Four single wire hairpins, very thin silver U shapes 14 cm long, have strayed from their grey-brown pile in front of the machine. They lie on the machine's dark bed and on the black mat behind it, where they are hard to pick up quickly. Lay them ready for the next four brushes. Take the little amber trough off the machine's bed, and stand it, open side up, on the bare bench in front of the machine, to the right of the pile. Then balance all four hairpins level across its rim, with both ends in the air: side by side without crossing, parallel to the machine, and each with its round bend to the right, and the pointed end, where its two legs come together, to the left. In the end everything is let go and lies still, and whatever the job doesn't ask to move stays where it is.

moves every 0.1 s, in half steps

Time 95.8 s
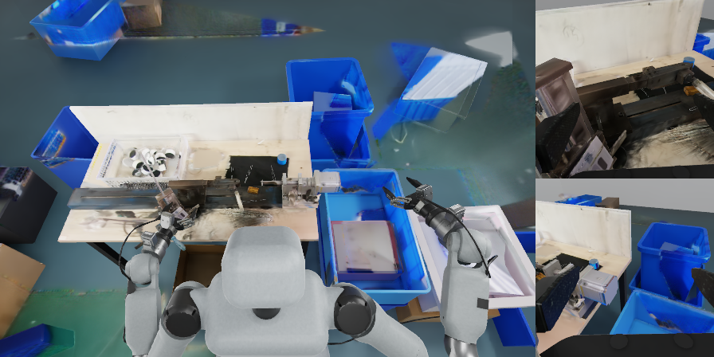C556 R605721395464527589593501537101e613742247 L407757398525525594597499475101e397772244

L527506515497514510460
L555512530494530520460
L580516544489544527460e357430582
L590522549487550531472e340402613
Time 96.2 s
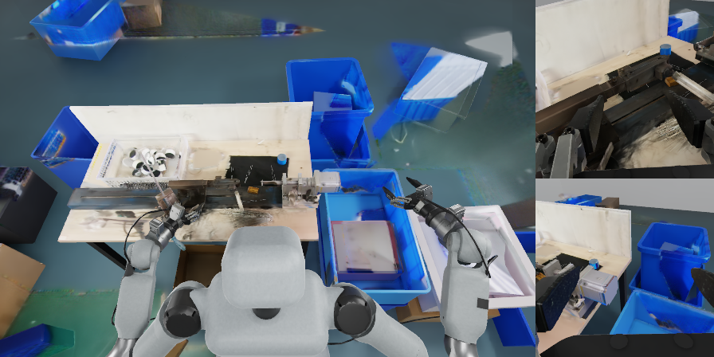C556 R605721395464527589593501537101e613742247 L420759405542534584587511453056e379763256

L590524549489550533484
L586524547489546531493
L571518539490538525500e409368630
L555514532492530521500e433364614
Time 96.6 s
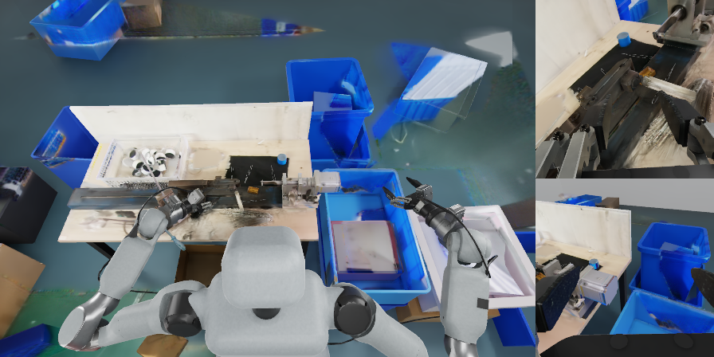C556 R605721395464527589593501537101e613742247 L438762414557549566565521427045e358742282

L540520526492524519500
L538516522492522517500
L540508524494520516500
L546502527497520514500e521534589
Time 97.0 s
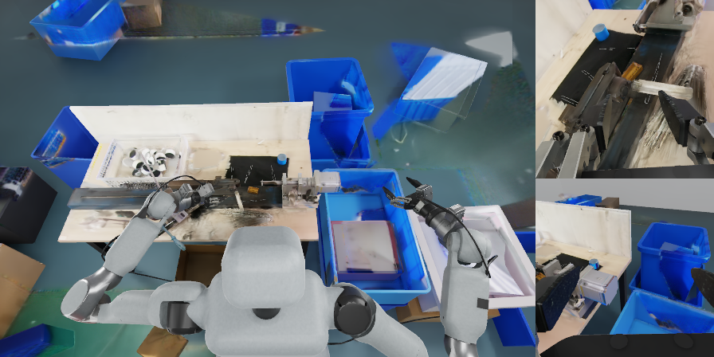C556 R605721395464527589593501537101e613742247 L445766417559559555552524418045e356738297

L547504529494522516500e524524599
L549508529492524519500
L557510534490528523500
L561514536490528525500
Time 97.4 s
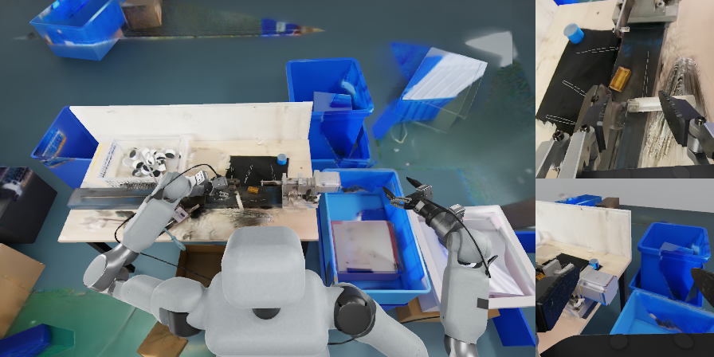C556 R605721395464527589593501537101e613742247 L458769423557573538529525408045e364741323

L564524544487530531500
L566538549482532536500
L561550554480532538500
L549562555480532540500e607418635
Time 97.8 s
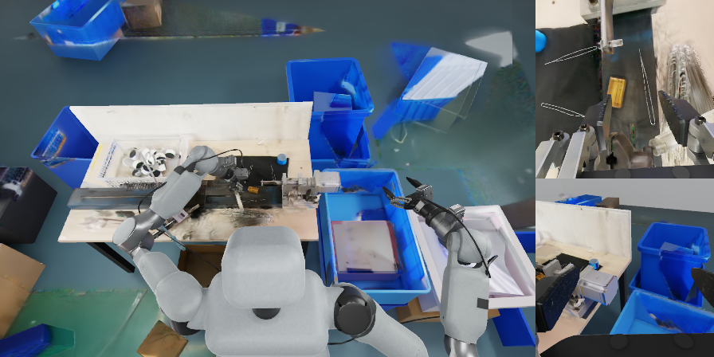C556 R605721395464527589593501537101e613742247 L471777430545587518504519402045e379736349

L535564552482526538500e608416611
L519562550484522539500
L514552542487518533500
L513546533489514527500
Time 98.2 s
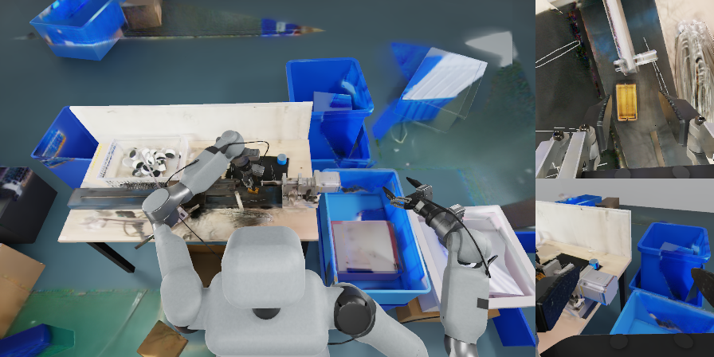C556 R605721395464527589593501537101e613742247 L480791439521598500480504402045e403723368

L504526520494506516500e556468528
L497508508e515476510
L487500507
L496500504
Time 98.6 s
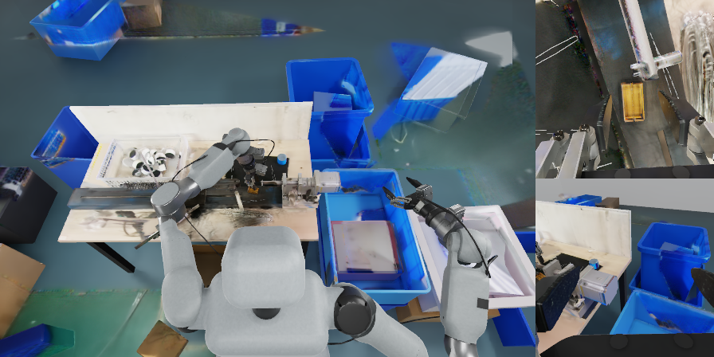C556 R605721395464527589593501537101e613742247 L480794441517599498479501402045e409720371

hold
hold
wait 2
L498524502
L496548502
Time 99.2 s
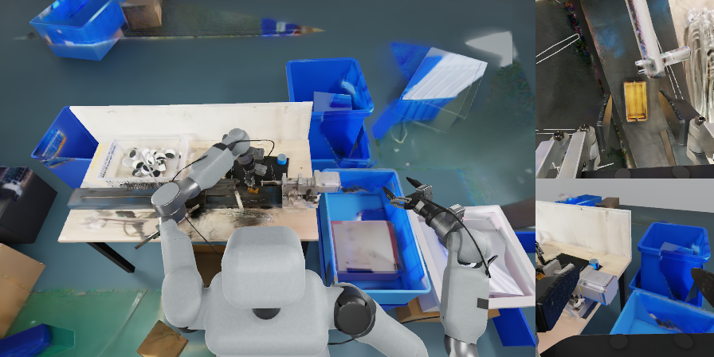C556 R605721395464527589593501537101e613742247 L479796442517599498479502402045e409721371

L492556497
L494550497e498498500
L496532500e498484502
L490522501
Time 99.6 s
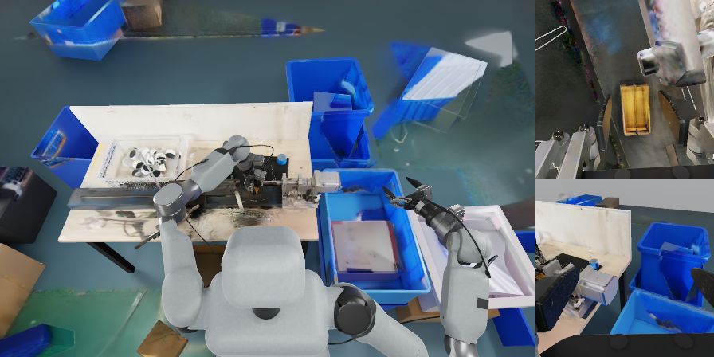C556 R605721395464527589593501537101e613742247 L479804441517598498479501402045e409722371

L496508502500500500494
L500504500500500498494
L500502498500500498488
L500502498500500500488
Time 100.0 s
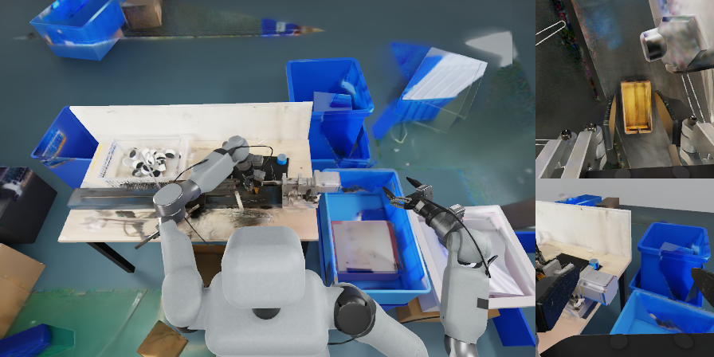C556 R605721395464527589593501537101e613742247 L478805442517599498479502402035e409722371

L502500498500502500488
L504500498500502500488
L502500498500500500488
L500500498500500500488
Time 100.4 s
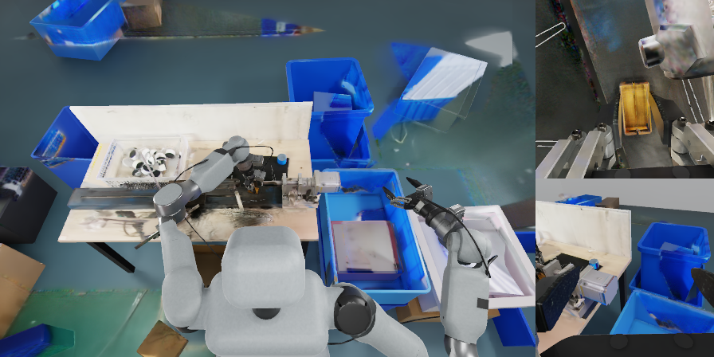C556 R605721395464527589593501537101e613742247 L478805442517599498478502402027e409722371

L500500498500500500494
L498500500500500500494
L500492500500500500494
L502484500500500500504
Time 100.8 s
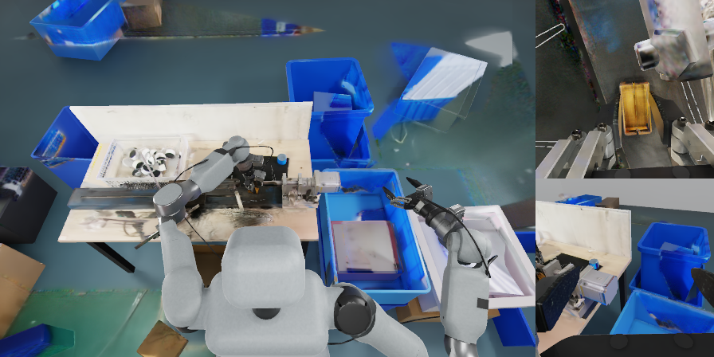C556 R605721395464527589593501537101e613742247 L478805441517599498478502402027e409721371

L504466500e500460504
L506454499e500450504
L498468504
L498490502
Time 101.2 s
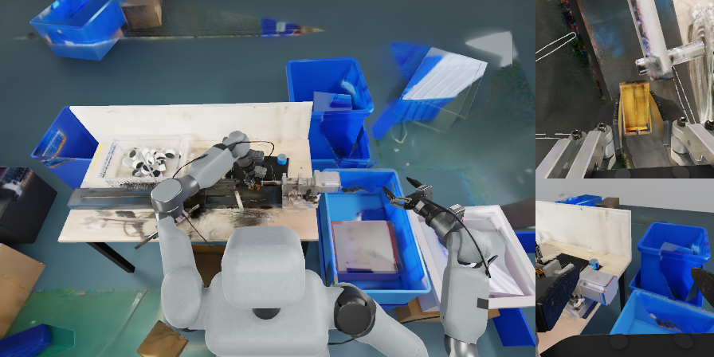C556 R605721395464527589593501537101e613742247 L479798442517598498478502402027e408715372

hold
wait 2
L500500478499482494500
L502498458499466490500
L505498448501466490500
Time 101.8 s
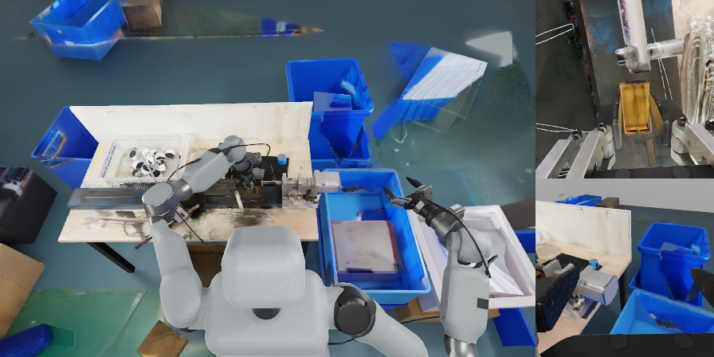C556 R605721395464527589593501537101e613742247 L478798438521598501495502400027e401715369

L515496447503470490500e437490468
L516496461503480492500e462446482
L500500476502490498500
L495500485502490500500
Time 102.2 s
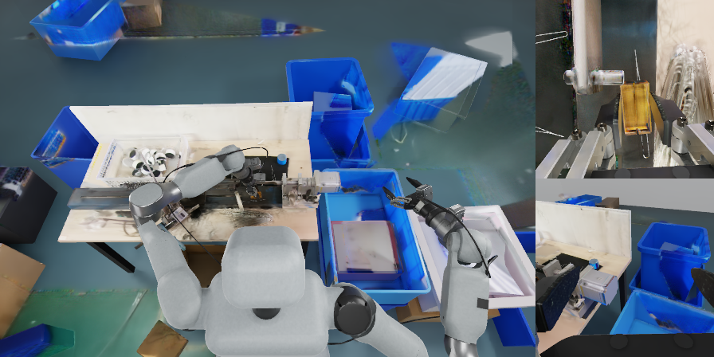C556 R605721395464527589593501537101e613742247 L481797432527596506509503400027e394709365

L494502483502488500500
L495502485502490500500
L495502485502492500500
L499502486500490500500e504456496
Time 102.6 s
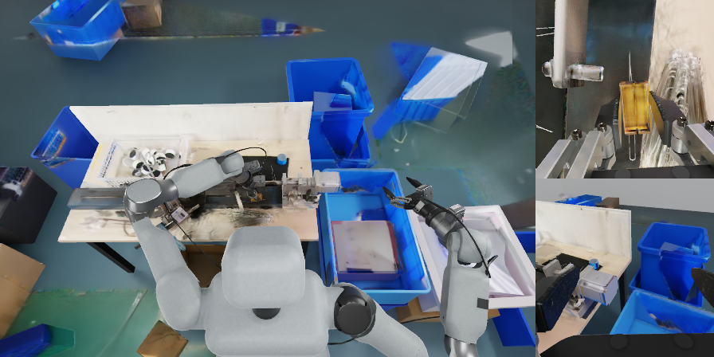C556 R605721395464527589593501537101e613742247 L481798429528596509519503402027e393699364

L501500486500490500500e508456497
L504502482502486500500
L511504473502480498500
L515508465502476498500
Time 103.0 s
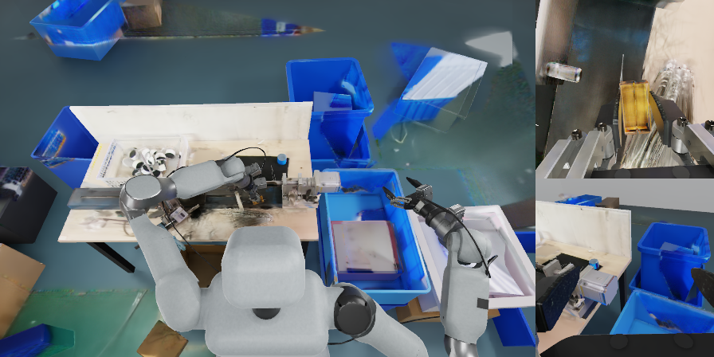C556 R605721395464527589593501537101e613742247 L483798425529595514533504406027e394691363

L518508464502474498500
L524510462500474498500
L530508463498474498500e518480504
L536508465498472500500e525482509
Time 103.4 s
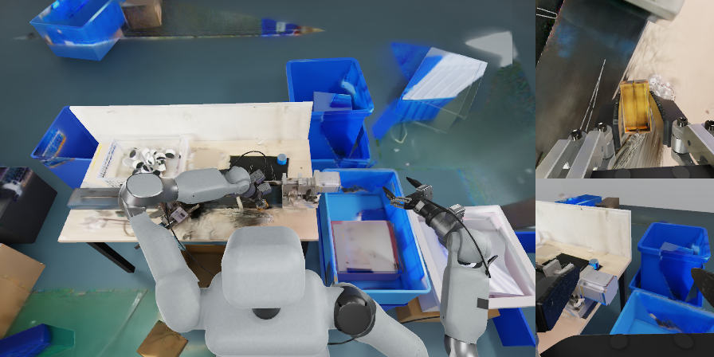C556 R605721395464527589593501537101e613742247 L488800419527594519553502415027e397686363

L535508469500472500500
L541508468498472500500
L547508466496470500500e554478519
L555508467496468502500e572470523
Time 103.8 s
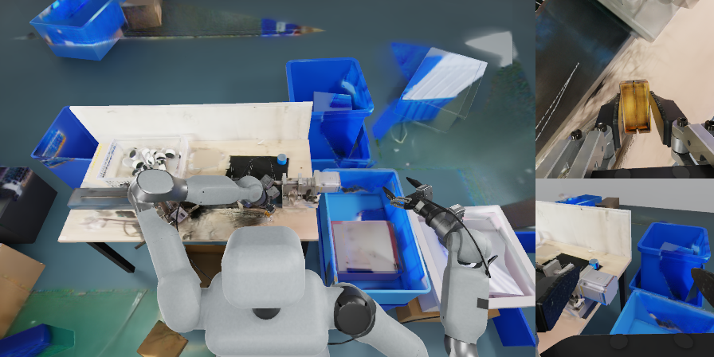C556 R605721395464527589593501537101e613742247 L495801414523595522569500428027e403685365

L547508472497468506500
L555514471496462504500
L567516468494458501500
L578522467492452503500
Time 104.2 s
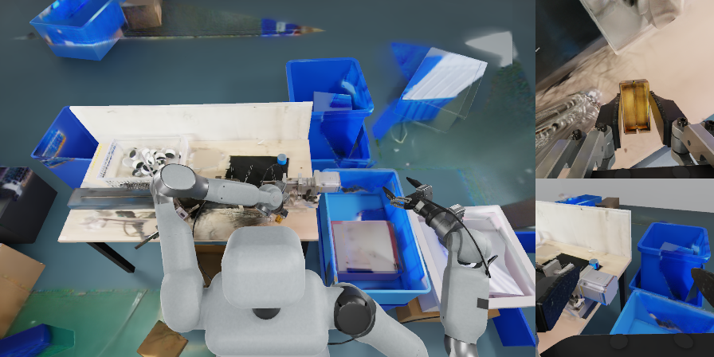C556 R605721395464527589593501537101e613742247 L506805407512596524590500456027e420687371

L585524472492446503500e577592536
L583524476492450503500e555634534
L579526472488454499500
L571522477488460499500
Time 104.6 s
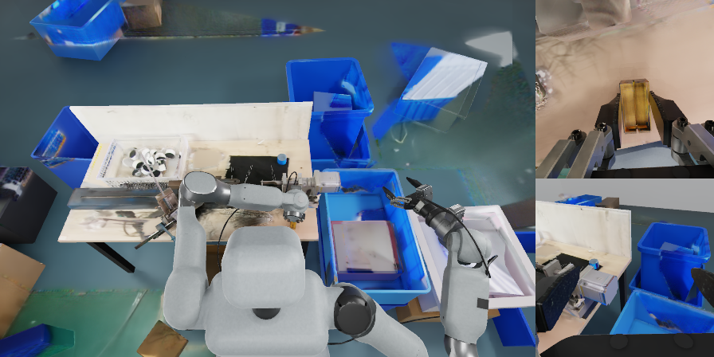C556 R605721395464527589593501537101e613742247 L519810402500598521599502489027e433706377

L562518480490464499500e554600501
L537520490494478499500
L517524496498494498500
L500520504e493554493
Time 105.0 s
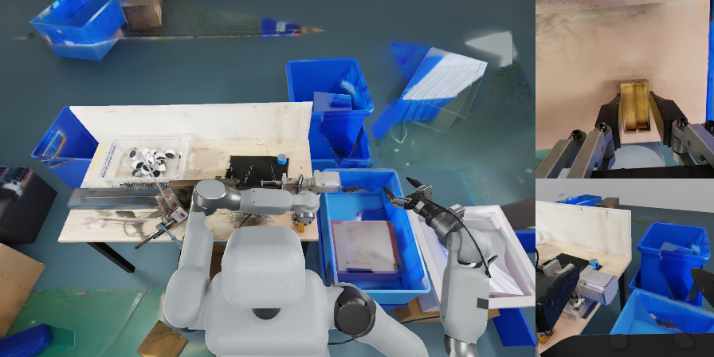C556 R605721395464527589593501537101e613742247 L525813400498598517600501501027e439718377

L498516502e489562493
L503512494
L502504498
Le498518496
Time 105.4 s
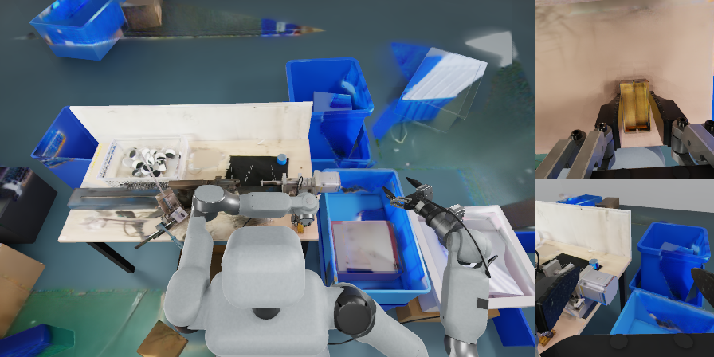C556 R605721395464527589593501537101e613742247 L524816400498598518600501501027e438726376

Le498518496
hold
hold
hold
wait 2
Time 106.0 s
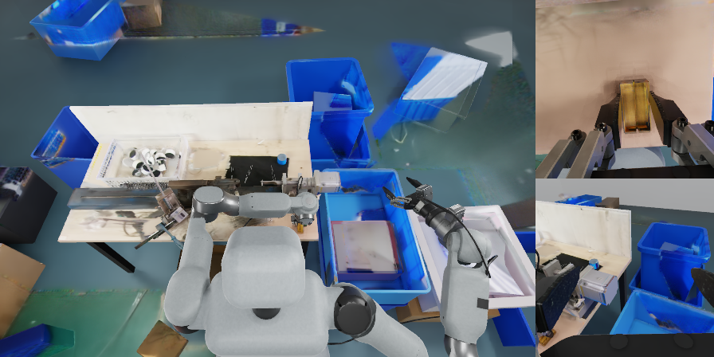C556 R605721395464527589593501537101e613742247 L524816400499598518600501501027e437727376

L500500500500500500514
L500500500500500500510
L500500500500500500507
hold
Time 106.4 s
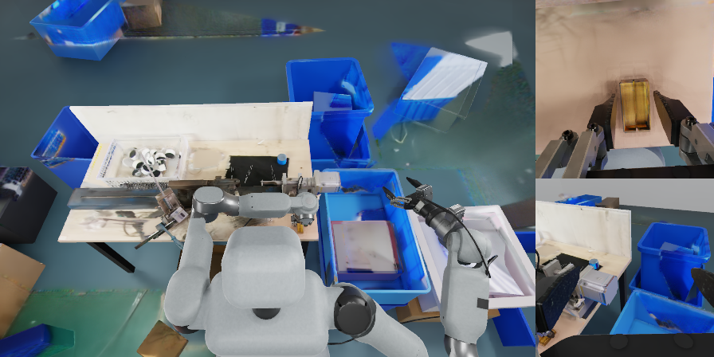C556 R605721395464527589593501537101e613742247 L524816400499598518600501501036e437728375

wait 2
L500490500
L500482500
L502466500
L502456498e496496502
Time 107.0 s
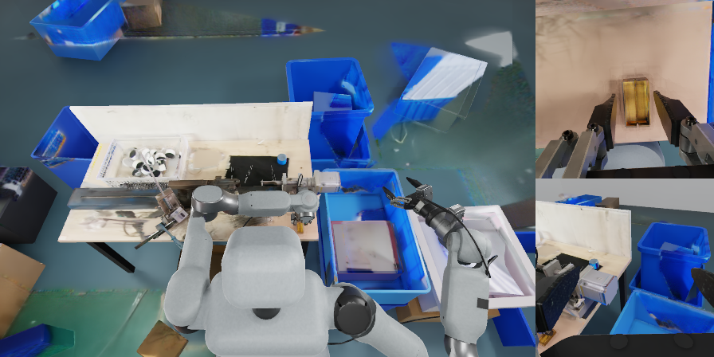C556 R605721395464527589593501537101e613742247 L524811401498598517600502502036e436726376

L481450512504502496494e468494501
L460452520507502495494
L430444533511502493493
L422430541515504491500
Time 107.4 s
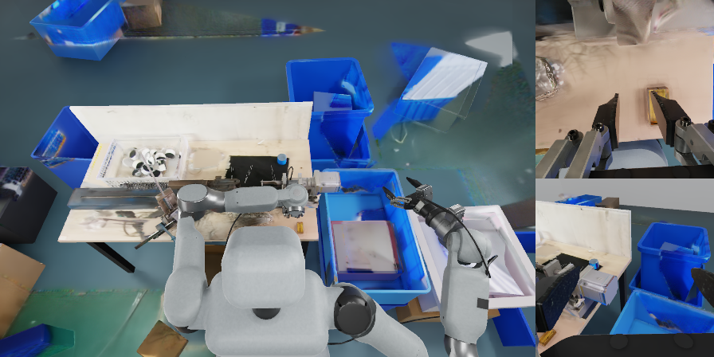C556 R605721395464527589593501537101e613742247 L513801406502597523600498501029e424723375

L415424548515504491500
L419424546515504493500
L418424554515502495500
L420422560513502495500
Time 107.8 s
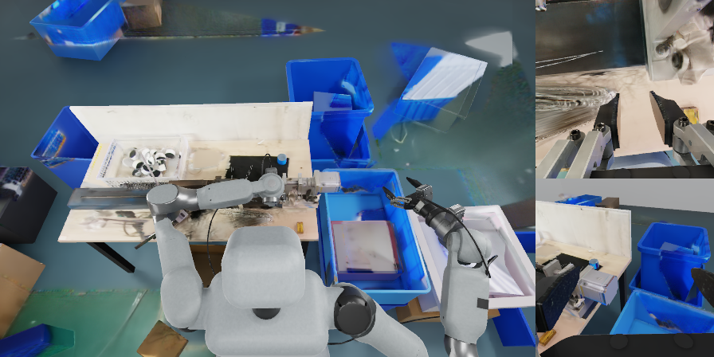C556 R605721395464527589593501537101e613742247 L495786417506594532600495499028e404715370

L419426568511500495500
L419432572510498497500e435458466
L420450579508498497500e449466471
L419466585506498499500
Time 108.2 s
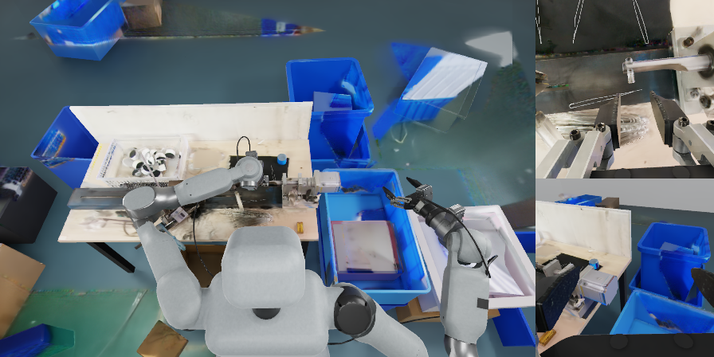C556 R605721395464527589593501537101e613742247 L479774432508592538600492498028e392709364

L421500591504494500500
L424520599504494500500
L427546593
L427556589500494500500
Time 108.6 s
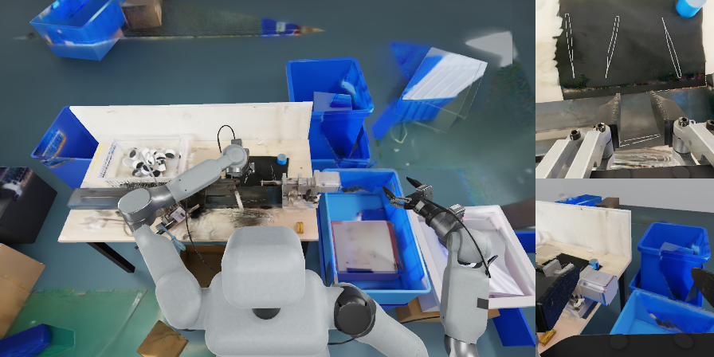C556 R605721395464527589593501537101e613742247 L465778451507591541600492499028e389711362

L429568586502494498500
L429574586502494498500
L430582578e515516510
L432580576500494500500e521510512
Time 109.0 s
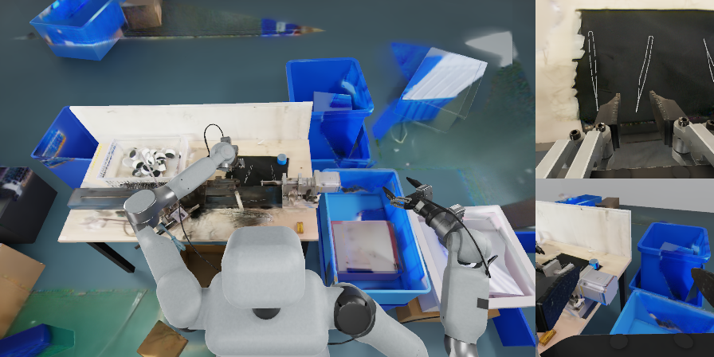C556 R605721395464527589593501537101e613742247 L452792468508590543600491502028e390716363

L435570568502494500500
L442562557502496498500
L456552542
L463542533502498500500e519494512
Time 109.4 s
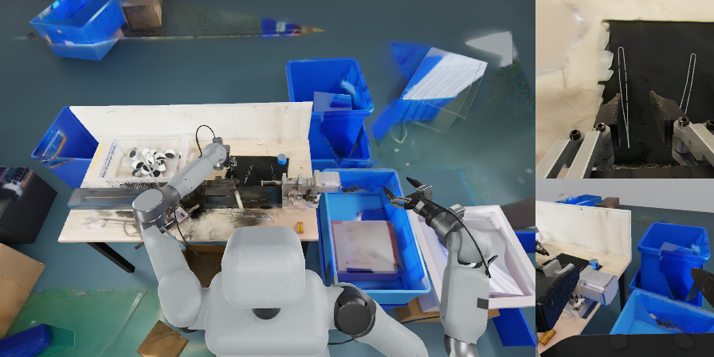C556 R605721395464527589593501537101e613742247 L441804479508589545599490503028e394719364

L482522518e513486509
L489506507
L504496502
L506498501
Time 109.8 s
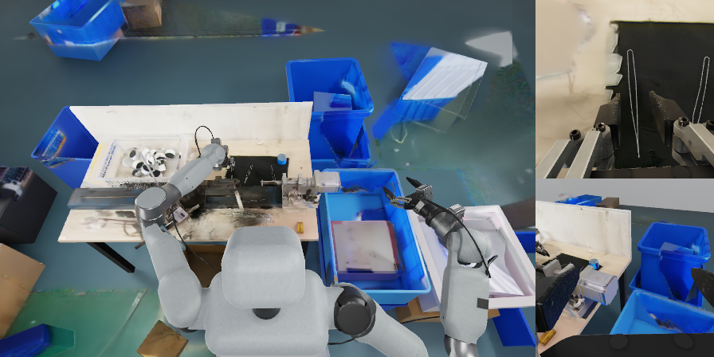C556 R605721395464527589593501537101e613742247 L439805480507589545599491504028e395718365

L504498500
L504500500
L504500500
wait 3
L501522508500500500495
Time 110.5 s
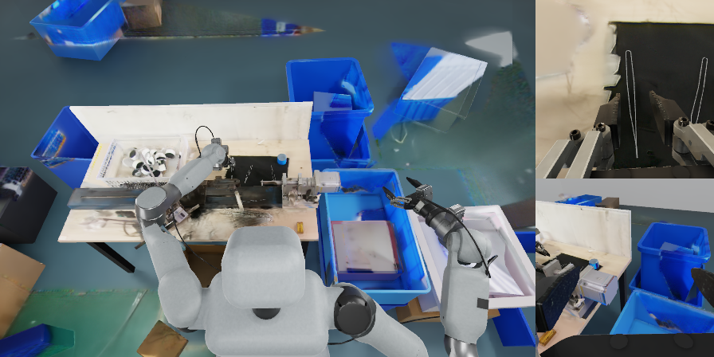C556 R605721395464527589593501537101e613742247 L440805481507589545599490503028e395717365

L503544514500500500495
L499550512498498502494
L495542510498498502494
L495526510500498500495e519492510
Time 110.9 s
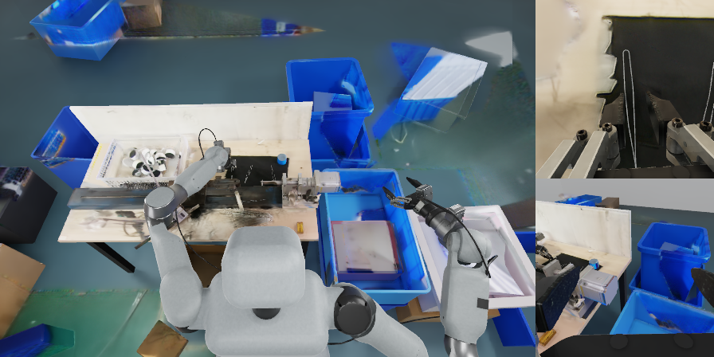C556 R605721395464527589593501537101e613742247 L441814483508589545599489504020e400721368

L493522505e515486510
L489514505
L494512501
L496508500500500502495
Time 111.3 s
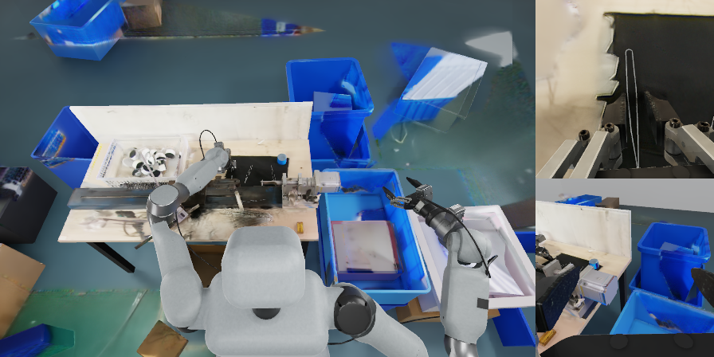C556 R605721395464527589593501537101e613742247 L441816484507589546599490504018e402720369

L496508498500500502495
L498508498500500500494
L498506496498500500494
L498506496498500500495
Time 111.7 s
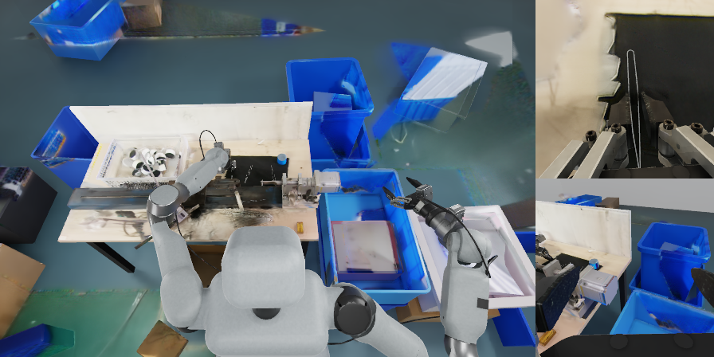C556 R605721395464527589593501537101e613742247 L440816484507589546599490504010e402720369

L498506496498500500495
L500506496500502500495
L502504496500502500495
L502504496e504494502
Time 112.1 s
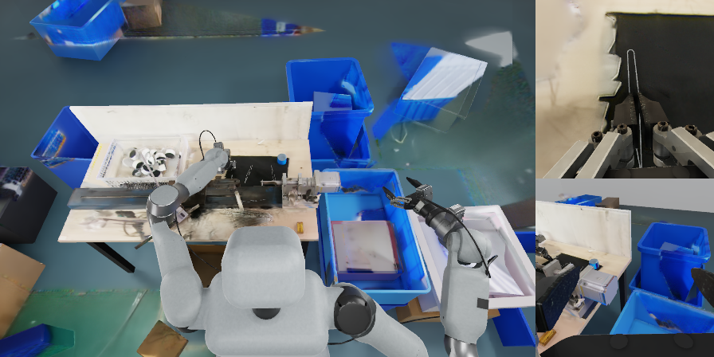C556 R605721395464527589593501537101e613742247 L440816484507589546599490504005e402720369

L500504498
hold
L500494496498500500507
L501484494
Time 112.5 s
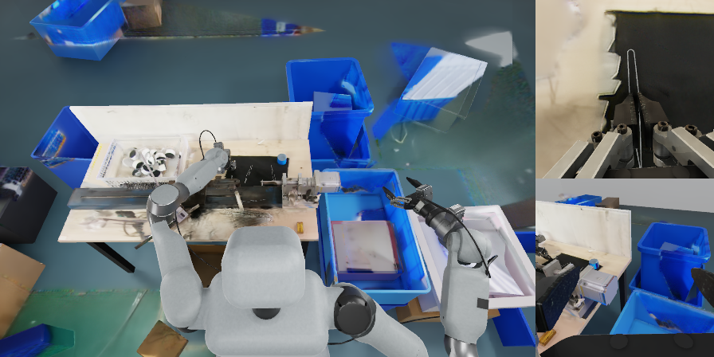C556 R605721395464527589593501537101e613742247 L440816483507589545599490504005e402718369

L501464492
L499444494
L500452502e486462497
L501474506e498474500
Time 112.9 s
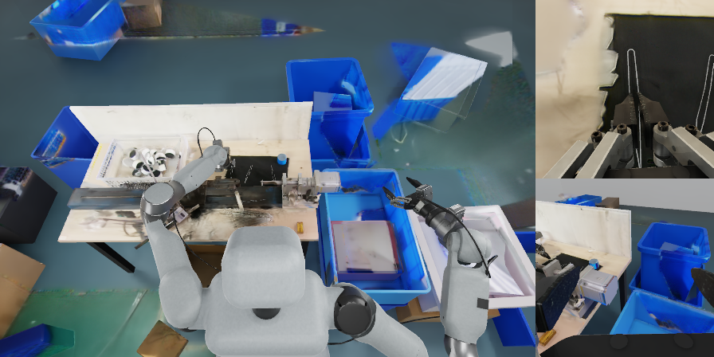C556 R605721395464527589593501537101e613742247 L440810481507589544599490504005e399714368

L497490506
L499492508
L501490508
L499490508
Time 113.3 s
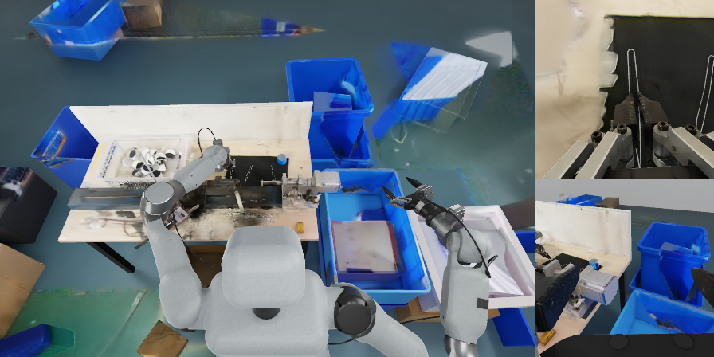C556 R605721395464527589593501537101e613742247 L441810482507589545599490504005e399713368

L498494504
hold
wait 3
L523482486502508500509
L547464472504516500500
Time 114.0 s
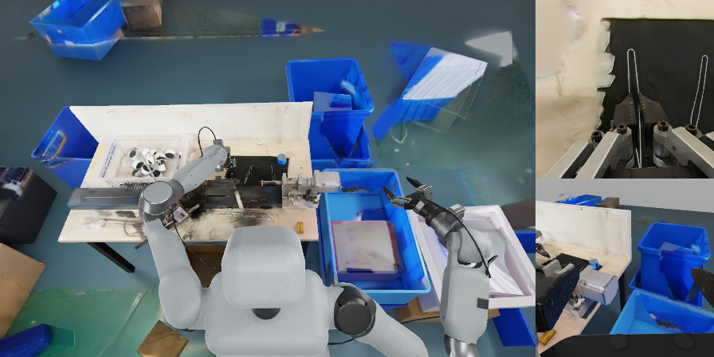C556 R605721395464527589593501537101e613742247 L441808481508589545599490502005e399712368

L571444457504524498500
L584436446504528496500
L591430437504532496500
L595428429504534498500e483438484
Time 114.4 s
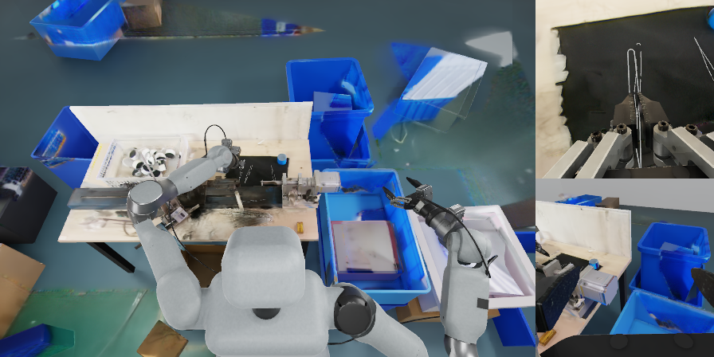C556 R605721395464527589593501537101e613742247 L459795470519587545598489481005e393704364

L590426426506534499500e486432483
L577426427506536501500
L566428418506538501500
L563424410506540503500
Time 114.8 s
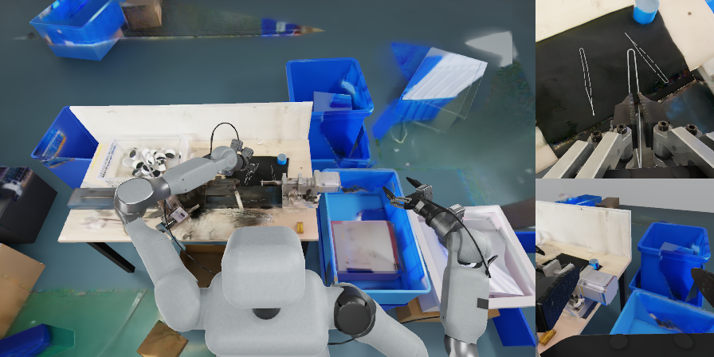C556 R605721395464527589593501537101e613742247 L475780455530585543589490456005e389692360

L560436397504542502500e481440468
L559446393506542503500e485440468
L545480386505544509500
L546504376503546508500
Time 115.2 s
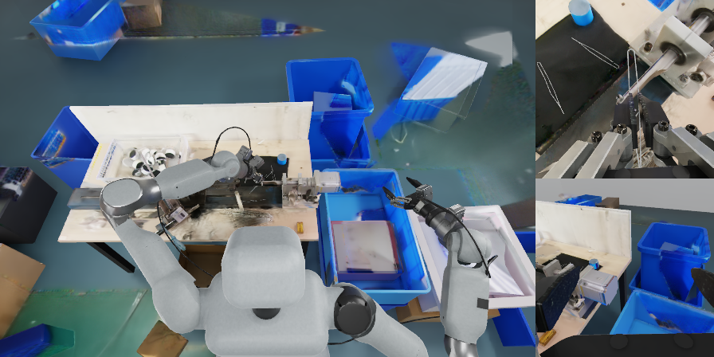C556 R605721395464527589593501537101e613742247 L487771434540585535572495431005e386683355

L550530376501548508500
L551542384501548508500e514480503
L556558395501546508500e534480517
L557568407501548508500
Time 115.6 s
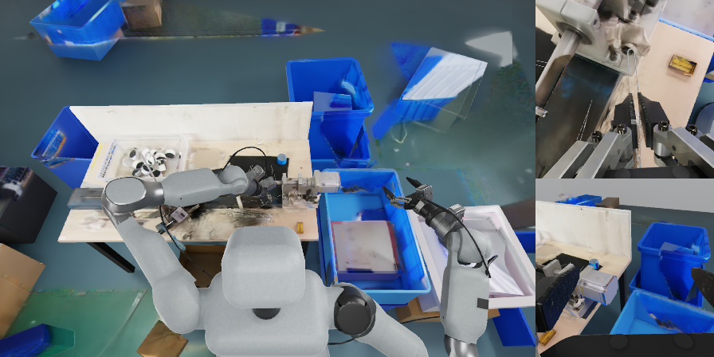C556 R605721395464527589593501537101e613742247 L500780413545586523544500410005e390681356

L558582419499548508500
L561590430497544508500
L556586445497538506500e584506548
L548576459500534504500e582504542
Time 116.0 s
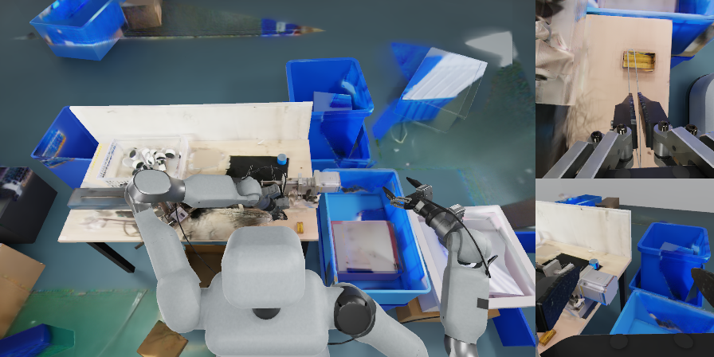C556 R605721395464527589593501537101e613742247 L513796398547588508514501401005e403683365

L531562475501526506500
L526550480500520504500
L515526489500512502500
L502510498
